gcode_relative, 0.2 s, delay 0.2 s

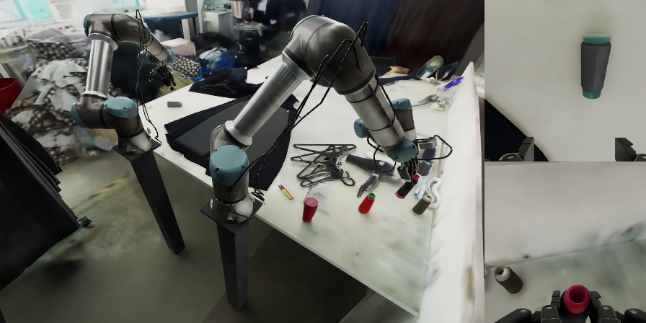R 501 -791 218, -17 -52 -84, -97 23 6, 31. L 594 753 179, 23 -32 -92, 77 63 -2, 82. Camera -368 -633 847, 60 46 -66, 61 -79 -1

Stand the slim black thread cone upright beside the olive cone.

T1 G91 G1 X0.3 Y-14.6 Z-30.9 A-0.2 B-0.4 C-0.2 S0.4
T2 G91 G1 X-0.8 Y0.1 Z-10.9 A-0.1 B-0.3 C0.2 S82.2
